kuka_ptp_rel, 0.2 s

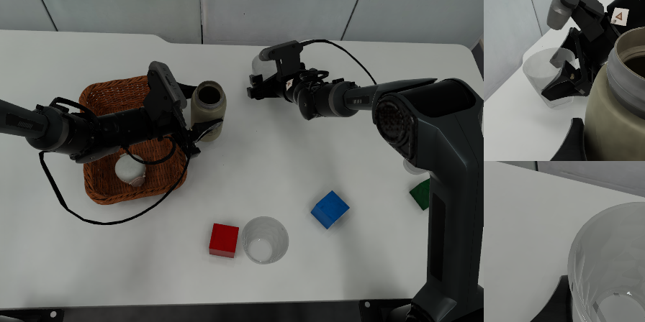R joints 18 134 -77 3 -20 -8, 547 -126 59, 77 31 -55, 37 -93 0, 78. L joints -22 117 -48 46 -54 -9, 381 17 154, 50 -81 -30, -87 -47 -18, 66. Camera -18 3 701, 46 -8 -88, -3 -100 7

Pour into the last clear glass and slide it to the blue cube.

R: PTP_REL {A1 0.16, A2 0.19, A3 -0.15, A4 0.03, A5 -0.02, A6 -0.07}
R: GRIP(37.0)
L: GRIP(24.8)
